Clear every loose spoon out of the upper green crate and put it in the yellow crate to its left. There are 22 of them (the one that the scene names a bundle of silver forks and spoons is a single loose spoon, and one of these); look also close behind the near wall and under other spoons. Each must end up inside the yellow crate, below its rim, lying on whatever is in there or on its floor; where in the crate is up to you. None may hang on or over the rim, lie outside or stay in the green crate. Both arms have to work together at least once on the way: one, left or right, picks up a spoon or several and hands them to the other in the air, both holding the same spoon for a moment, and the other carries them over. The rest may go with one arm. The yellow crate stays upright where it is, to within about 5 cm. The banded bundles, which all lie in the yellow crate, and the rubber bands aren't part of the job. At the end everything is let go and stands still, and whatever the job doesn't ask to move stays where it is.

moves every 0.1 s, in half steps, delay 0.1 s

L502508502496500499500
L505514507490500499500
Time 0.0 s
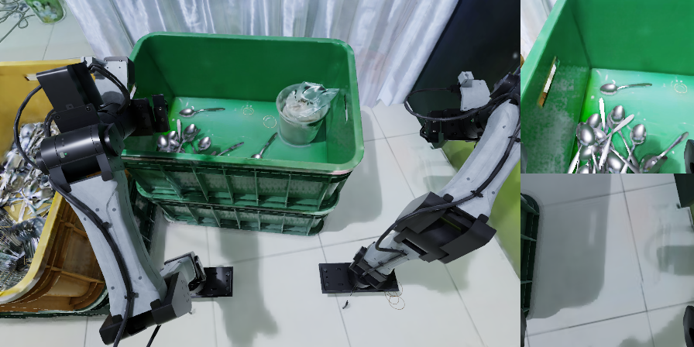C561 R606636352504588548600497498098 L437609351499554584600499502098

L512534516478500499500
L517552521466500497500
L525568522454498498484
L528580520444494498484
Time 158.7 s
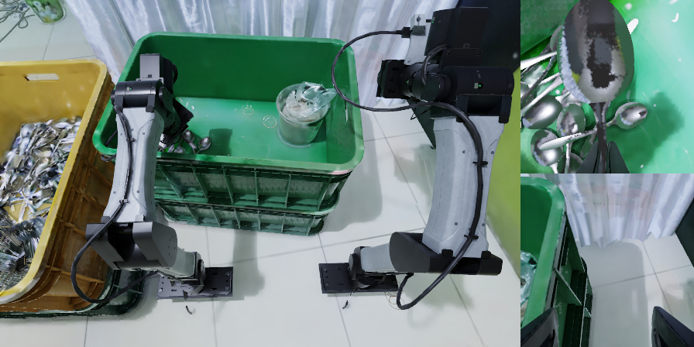C561 R568606366507561579600499493059 L443646362488590542564475573005

L500506502
L500506502
L500506502
L500506502
L500506502
L500504502
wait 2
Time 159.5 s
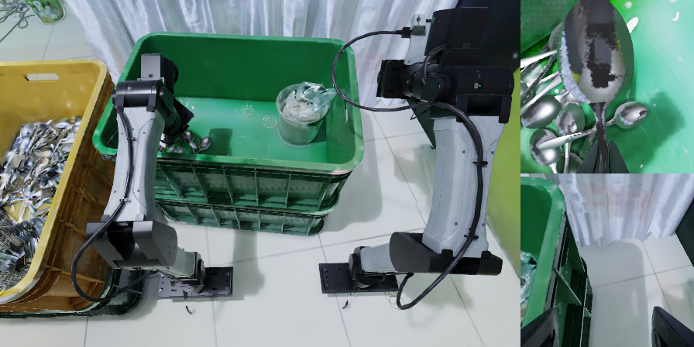C561 R568606366507561579600499493059 L443647362488590541563475573005

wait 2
L500486502504500501495
L499474506508498501495
L498442512516494500495
L496418516522492501495
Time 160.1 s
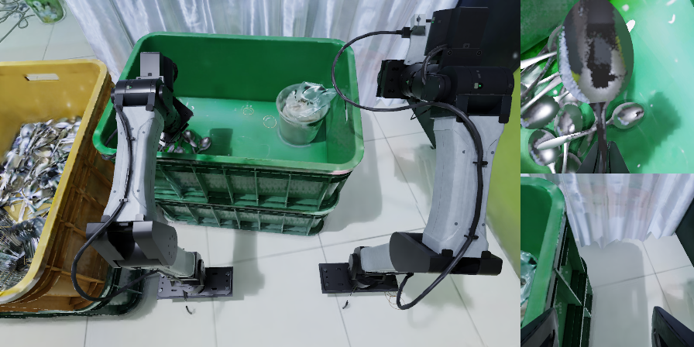C561 R568606366507561579600499493059 L443643363488589544563472573005

L481388509530488504495
L466374499534482505495
L434378483531478506495
L403388473529474506495
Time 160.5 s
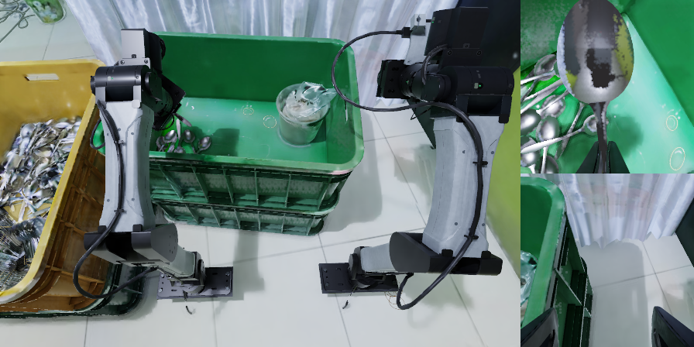C561 R568606366507561579600499493059 L441622366486578561559457569005

L375414467523470507495
L371430468519476507495
L371446472516480504495
L368452474516484504495
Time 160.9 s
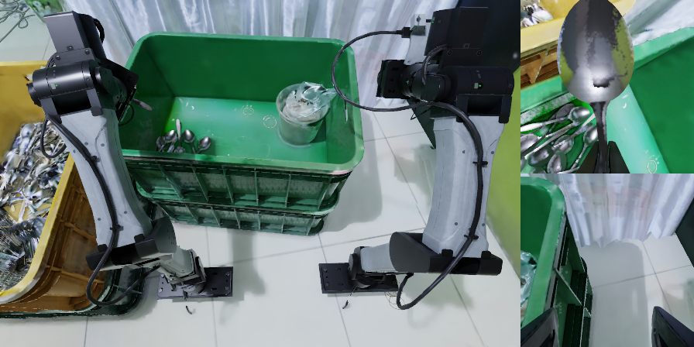C561 R568606366507561579600499493059 L418608360470568567544448573005

L368462476516486504495
L368468476516488504495
L368486478514492502495
L365498480512494500495
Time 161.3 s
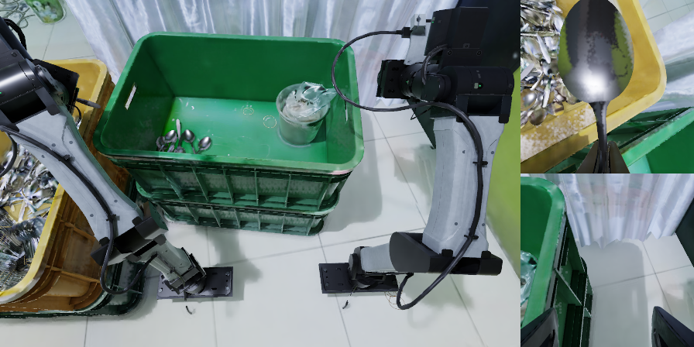C561 R568606366507561579600499493059 L393603353459564565532443576005

L379536486503498494495
L390562493495500489495
L421598499486506484495
L439624500481508479495
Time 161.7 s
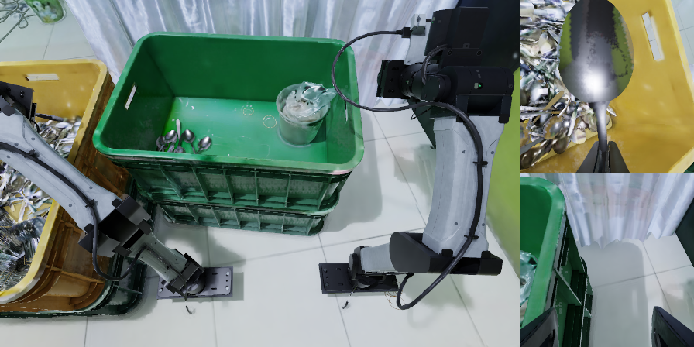C561 R568606366507561579600499493059 L376611349460569561523443579005

L462642499477510475495
L472642498477510477495
L478642499477510477495
L482642498477510477495
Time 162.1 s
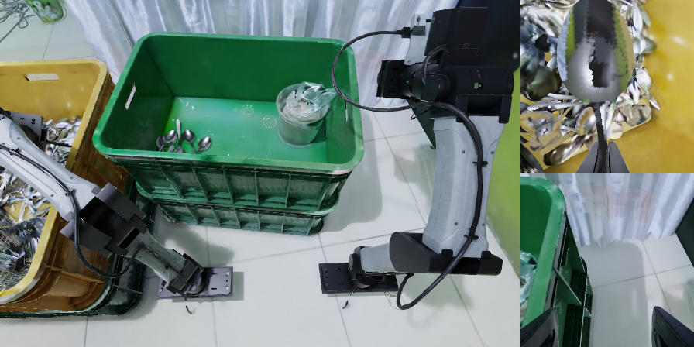C561 R568606366507561579600499493059 L372635347476583550514452587005

L484632498479510479495
L486622496480508481495
L486600496484506488495
L488584496487506490495
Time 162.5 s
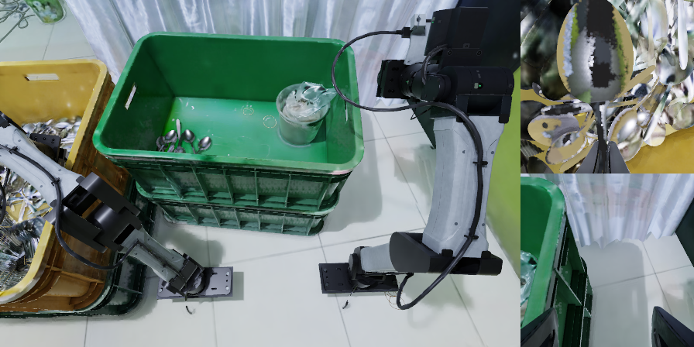C561 R568606366507561579600499493059 L372656346491592539511462592005

L488562496491506495495
L490550497493504495495
L492534497494504499495
L495524495
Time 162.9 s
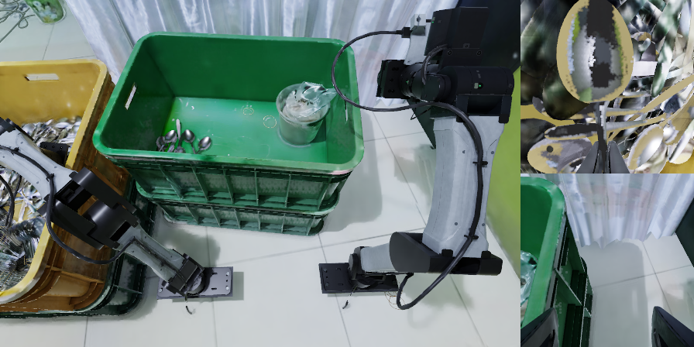C561 R568606366507561579600499493059 L372665346496594535510465593005

L495516495
L497514495
L497514495
L497514495
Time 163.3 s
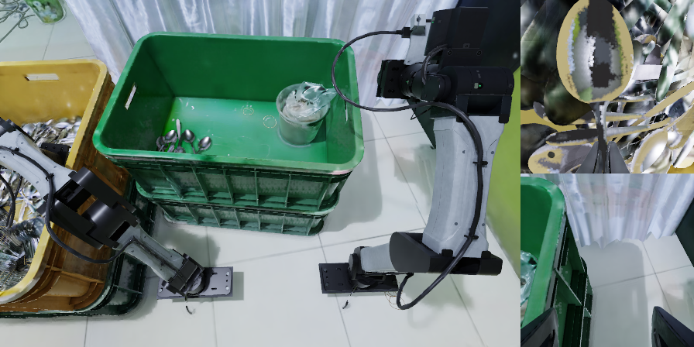C561 R568606366507561579600499493059 L371666346496594534511466593005

L497512495
L499508496
L498506498
L498502498
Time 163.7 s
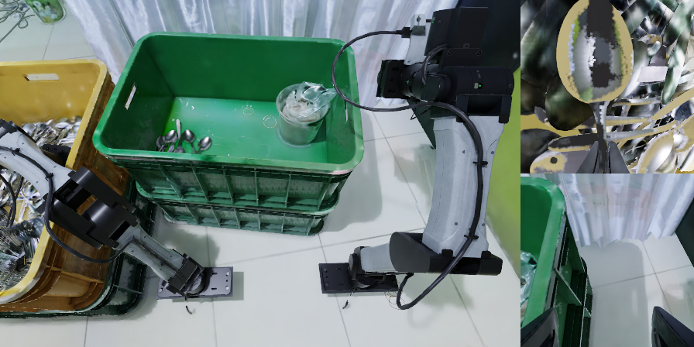C561 R568606366507561579600499493059 L371667346496594534512467594005

hold
hold
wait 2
L500498500500500500517
L500500500500500500517
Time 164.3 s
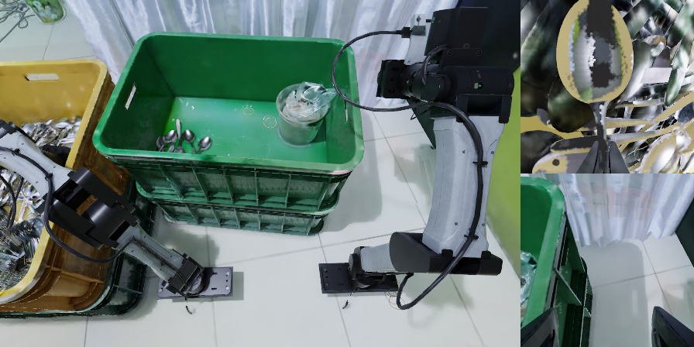C561 R568606366507561579600499493059 L371668346497594533512467594007

L500500500500498500514
hold
hold
hold
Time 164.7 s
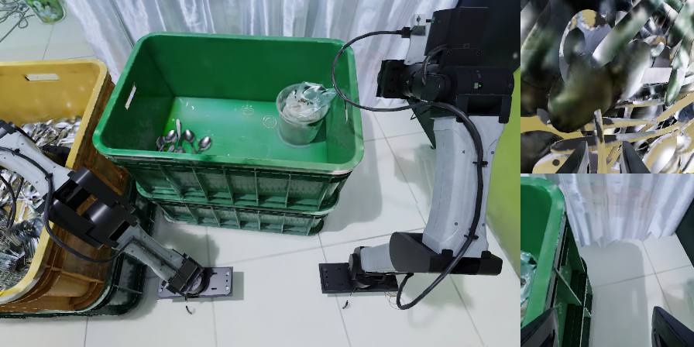C561 R568606366507561579600499493059 L371668346497594533512467594022

L500484500502502502500
L500470500503506506500
L500436502508514515500
L502406502513520524500
L511368506516530532500
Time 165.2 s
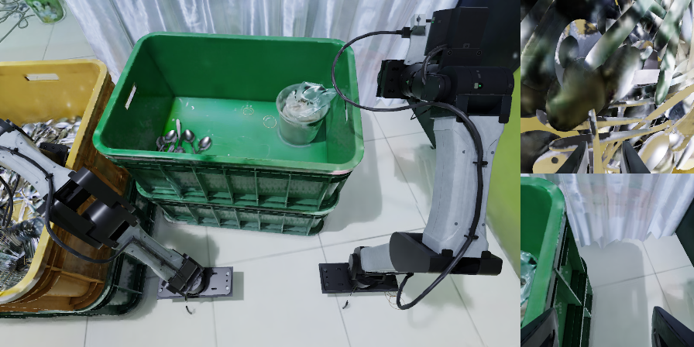C561 R568606366507561579600499493059 L370664346494593535516466593022

L525340507519536539500
L547320512522542545500
L569318515522548545500
L598334519518552543500
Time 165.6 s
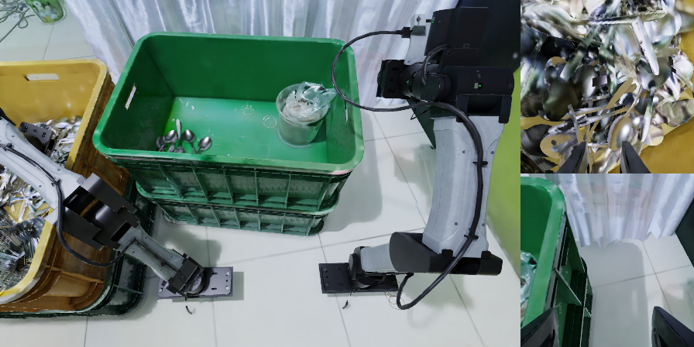C561 R568606366507561579600499493059 L369643348481588544535464586022

L618350526516554543500
L640380525511556538506
L650394522509556536506
L659416519503558535507
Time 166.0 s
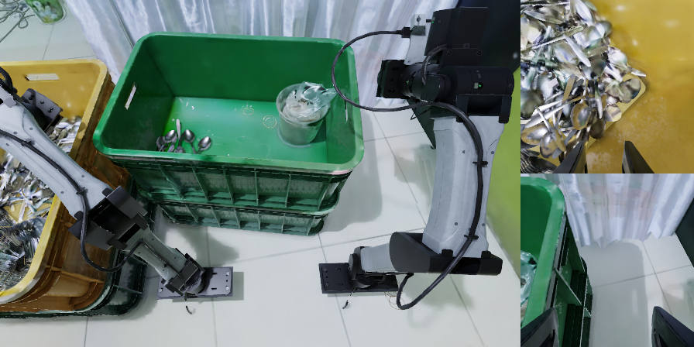C561 R568606366507561579600499493059 L385621353476579557563468570026

L663434516499556534505
L664464514494558531507
L660484514490558529500
L641518515484556526506
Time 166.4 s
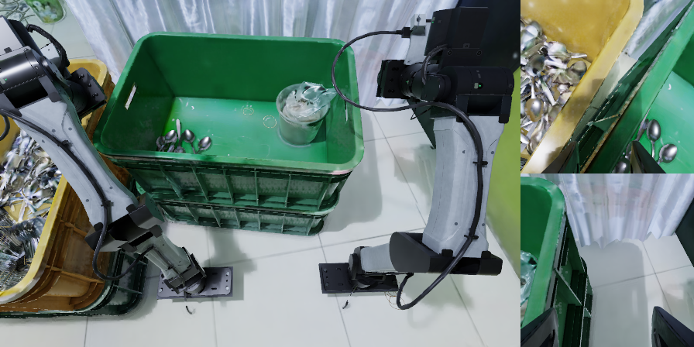C561 R568606366507561579600499493059 L411613359485576563587479546034

L627544519479556523500
L606570524475554523506
L594576535477554523500
L584586538477554523507
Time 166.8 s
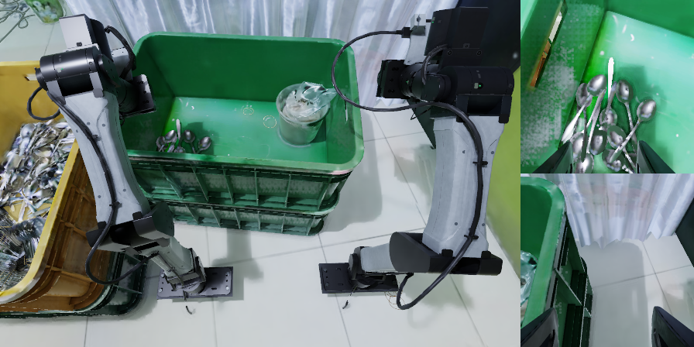C561 R568606366507561579600499493059 L434623362498585553598492518041

L579588541479554523505
L569602542477554521506
L565612545475554521500
L551606537477550519500
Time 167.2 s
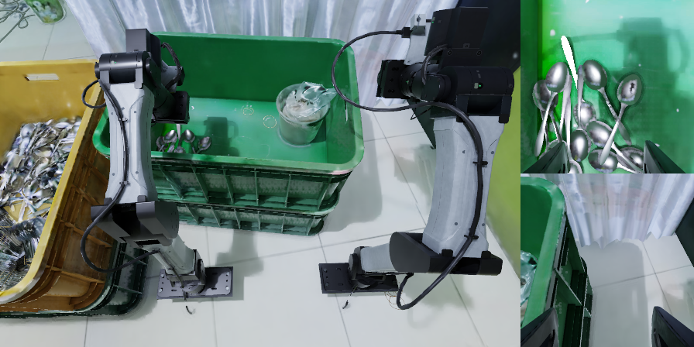C561 R568606366507561579600499493059 L447640366503593537600501490049

L544594532481548518500
L529576522486540514500
L520562517490536511500
L513544512493528509500
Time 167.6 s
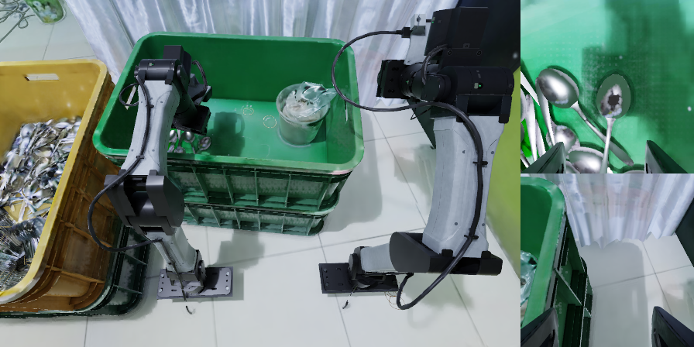C561 R568606366507561579600499493059 L453657370502597523595505468050

L511532508495522507500
L511516506497516504500
L512508502500512502500
L510504501500508500500
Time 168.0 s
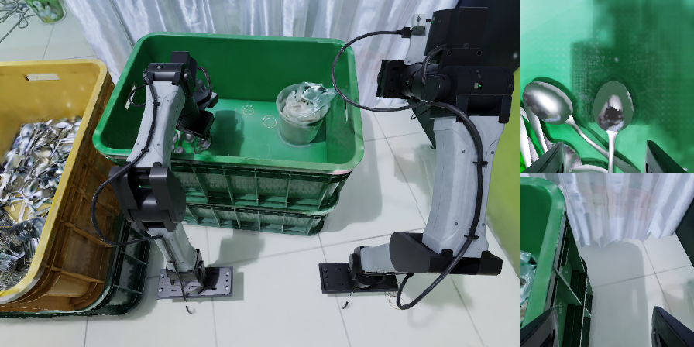C561 R568606366507561579600499493059 L453662371501598519591507460050

L510502499500506500500
L510502499
L510502499
L508502499
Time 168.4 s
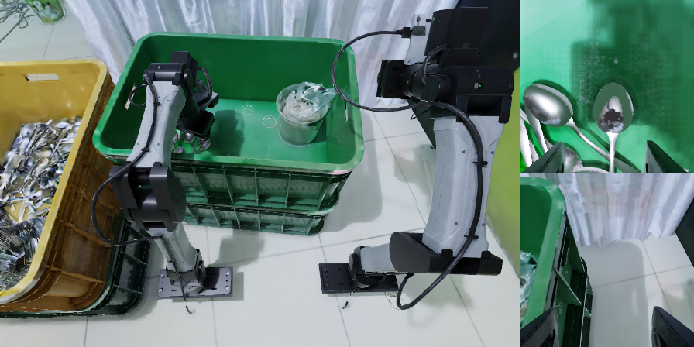C561 R568606366507561579600499493059 L453662371501598520591507459050

L506502499
hold
hold
hold
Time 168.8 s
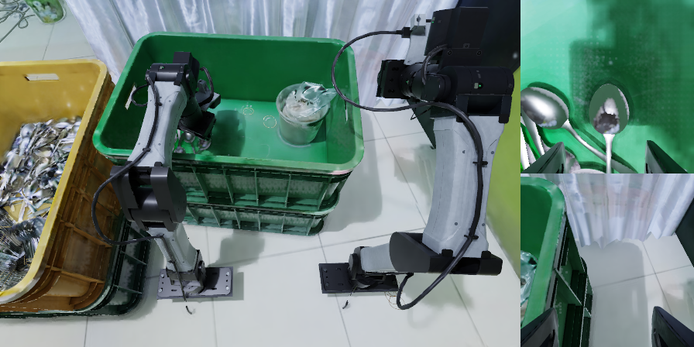C561 R568606366507561579600499493059 L454662371501598519590507457050

hold
L500518500494500501500
L502534502490500501500
L501554504484500502500
L499562504480500501500
L499554504482500502500
L500544502486500500500
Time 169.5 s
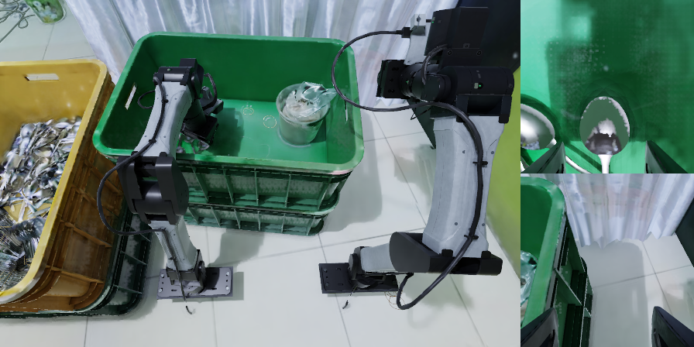C561 R568606366507561579600499493059 L454670372501599511590504457050

L498532498488500500500
L498526498490500501500
L498522498492500501500
L498520498492500501500
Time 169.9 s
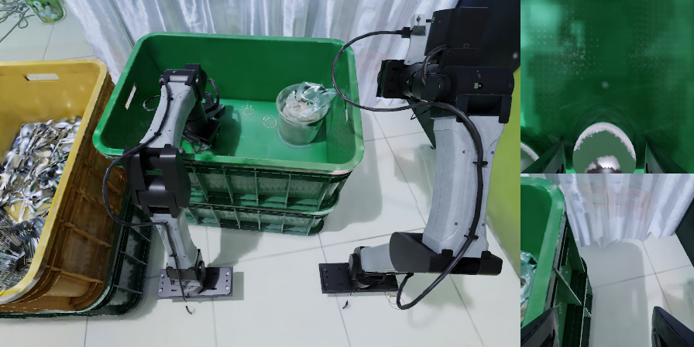C561 R568606366507561579600499493059 L454675372501600505590502456050

L498520498492500501500
L498520498492500501500
L498520498492500501460
L498520498492500501460
L494518499494498501466
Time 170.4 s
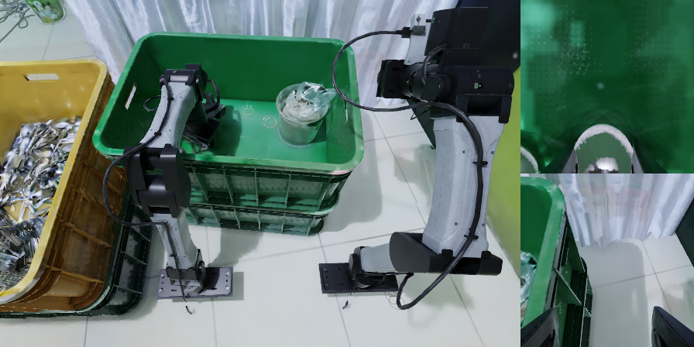C561 R568606366507561579600499493059 L455676372501600505590501456035

L494516499494498501466
L494504499498498502466
L496492497502498502490
L496474497508498501490
L494454497514498500490
L494422497524498499490
L496392497534498499490
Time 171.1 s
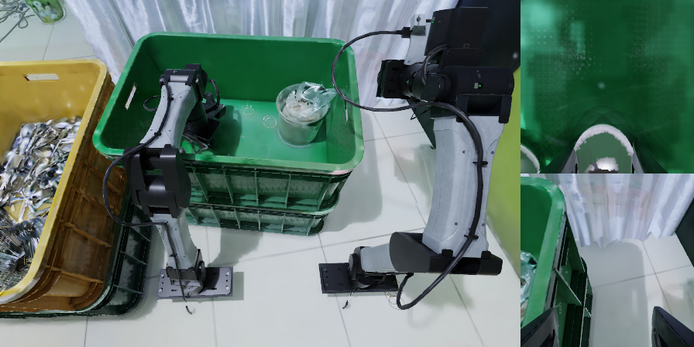C561 R568606366507561579600499493059 L455675372501600506590502456035

L496372497543498498490
L496364499545498498490
L496382501539498497490
L496402501533498498490
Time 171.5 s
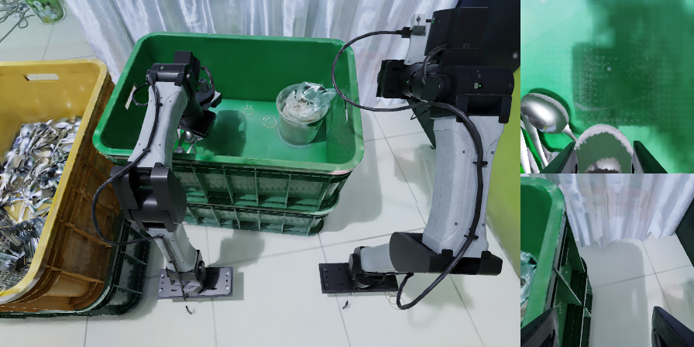C561 R568606366507561579600499493059 L455659372502597524590509457035

L496432497522498499490
L497450494514498500490
L495458495512498500490
L495462495510498499490
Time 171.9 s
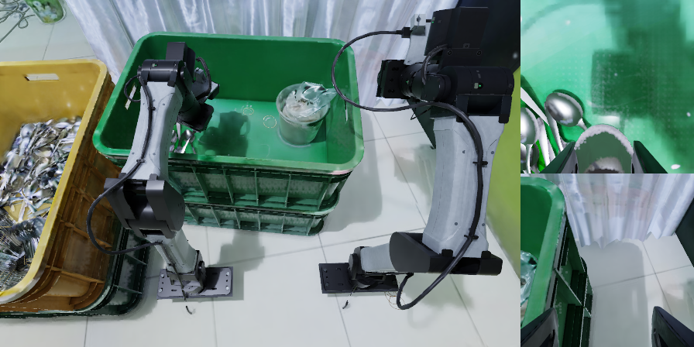C561 R568606366507561579600499493059 L455653373503595532590512458035

L497466494510498499490
L497466494510498499490
L497466494510498499490
L497466494510498499490
L497470495508498499490
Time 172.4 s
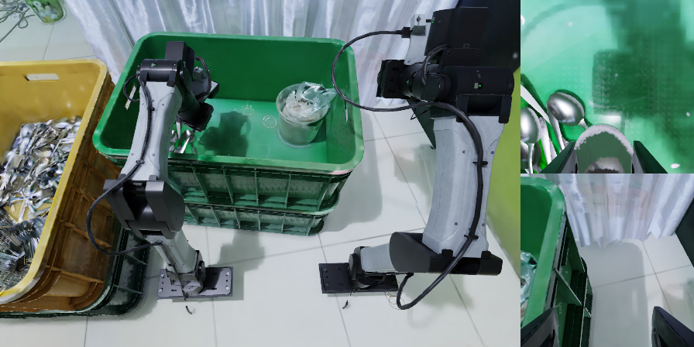C561 R568606366507561579600499493059 L455651373503594533590512458035

L496480497
L498494500
L500504500
L500506500
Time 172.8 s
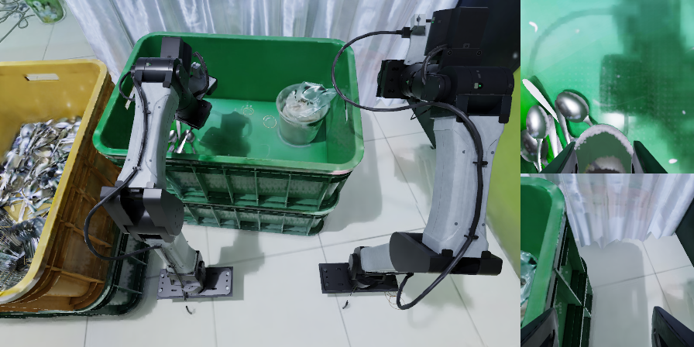C561 R568606366507561579600499493059 L455648372503593536590514458035

L500504500
L500504502
L500504502
L500504502
L500504502
L500504502
L500504502
L500504502
L500504502
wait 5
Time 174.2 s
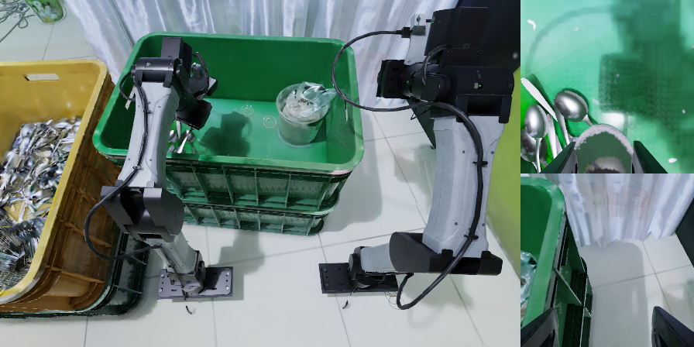C561 R568606366507561579600499493059 L455648372503593536590513458035

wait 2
L498486500506498503490
L494470499510498503490
L489436494522494505490
L481402489531490508490
L469362478543486510490
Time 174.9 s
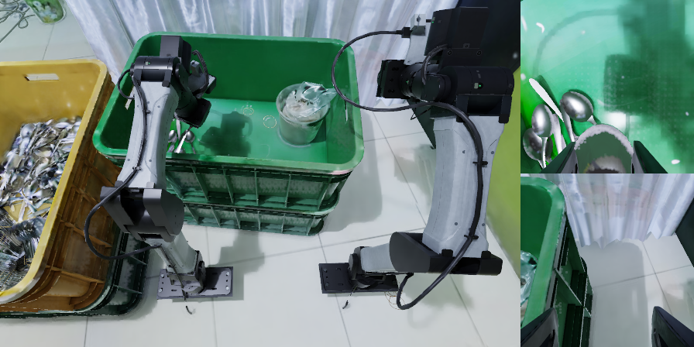C561 R568606366507561579600499493059 L454645373501592539590516461035

L456334466553482513490
L445324456556480516490
L434330451554476515490
L422342451550474517490
